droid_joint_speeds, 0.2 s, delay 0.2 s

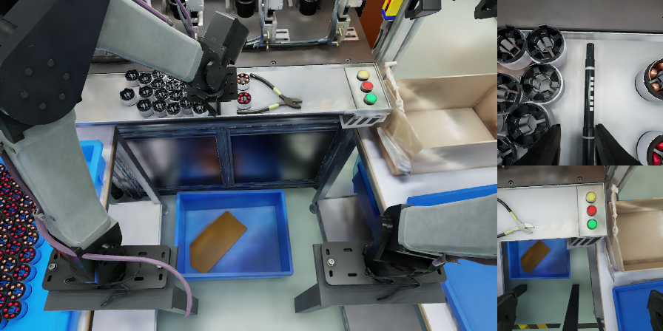R joints -13 74 91 -80 -6 -11, 272 -273 311, 46 1 -89, 0 -100 -1, 90. L joints -31 107 55 -7 -22 -29, 386 69 44, 60 7 -79, 8 -100 -2, 23. Camera -96 1 557, 48 -2 -88, -2 -100 1

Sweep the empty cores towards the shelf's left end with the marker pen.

[0.00, 0.00, 0.00, 0.00, 0.00, 0.00, 0.00, 0.00, 0.09, -0.05, 0.17, 0.02, 0.00, 0.75]
